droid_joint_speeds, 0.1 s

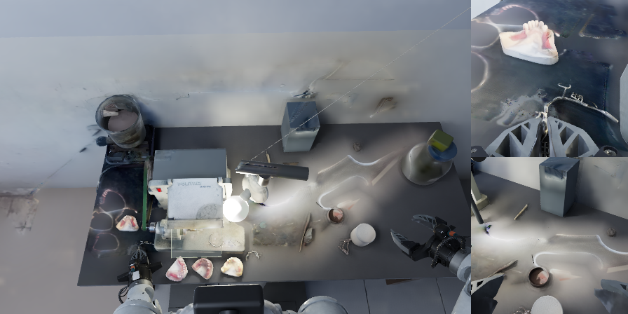R joints -148 -44 169 -101 34 27 78, 260 -504 298, 69 41 -59, 50 -87 -1, 79. L joints 140 -97 -106 -120 -7 13 -2, 254 332 8, 78 25 -57, 30 -95 0, 4. Camera 32 -14 1251, 44 -1 -90, -2 -100 0

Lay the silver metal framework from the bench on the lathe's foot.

[0.00, 0.00, 0.00, 0.00, 0.00, 0.00, 0.00, 0.00, -0.02, 0.01, 0.00, 0.05, 0.00, 0.00, 0.00, 1.00]
